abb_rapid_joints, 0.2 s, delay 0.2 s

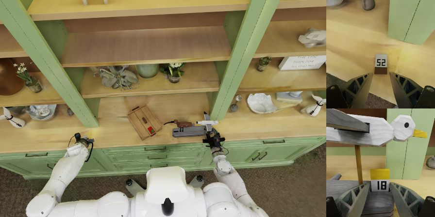R joints 63 47 -96 -102 40 -10 -12, 495 -335 43, 98 1 -19, 1 -100 0, 39. L joints 13 -1 12 -97 -107 22 29, 474 531 54, 59 25 -76, 34 -94 -5, 28. Camera -85 4 1265, 54 -2 -84, -7 -100 -2
T_ROB_R: MoveAbsJ [63.2,47.1,-96.1,-102.0,39.6,-10.4,-11.7], vmax, fine, tool0;
T_ROB_R: g_MoveTo 38.5;
T_ROB_L: MoveAbsJ [13.1,-0.5,12.0,-97.4,-107.4,21.7,28.5], vmax, fine, tool0;
T_ROB_L: g_MoveTo 28.5;

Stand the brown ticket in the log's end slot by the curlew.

T_ROB_R: MoveAbsJ [58.1,46.4,-94.0,-105.3,39.4,-12.3,-12.6], vmax, fine, tool0;
T_ROB_L: g_MoveTo 29.5;
